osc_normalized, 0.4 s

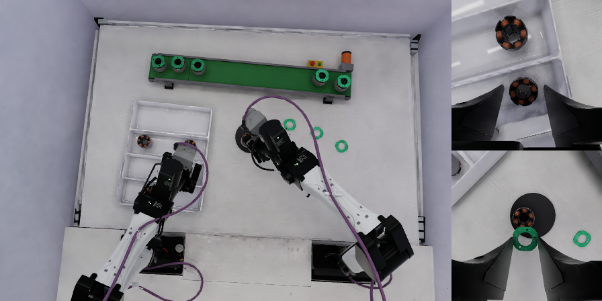R 338 -9 93, 45 46 -77, 72 -70 0, 39. L 245 216 41, 61 -21 -77, -32 -95 0, 66. Camera 159 77 1064, 15 1 -99, 5 -100 0

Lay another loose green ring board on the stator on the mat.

[0.066, 0.086, -0.051, 0.000, 0.000, 0.000, 1.00, 0.000, 0.000, 0.000, 0.000, 0.000, 0.000, -0.41]
